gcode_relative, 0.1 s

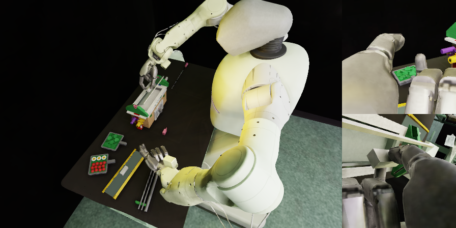R 512 30 208, -35 60 -72, -86 9 50, 12, tips -28 -87 195, -25 -103 195, -15 -76 100, 4 -80 92, 22 -87 79. L 395 364 191, 82 -37 44, 12 -64 -76, 30, tips -34 85 195, -33 122 194, -12 79 98, 5 80 91, 24 86 80. Camera 148 690 863, 22 -61 -76, -94 -34 0

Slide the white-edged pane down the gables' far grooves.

T1 G91 G1 X1.1 Y-0.1 Z-0.9 A0.0 B0.0 C0.0 S0.0
T2 G91 G1 X0.0 Y0.0 Z0.0 A0.0 B0.0 C0.0 S31.2
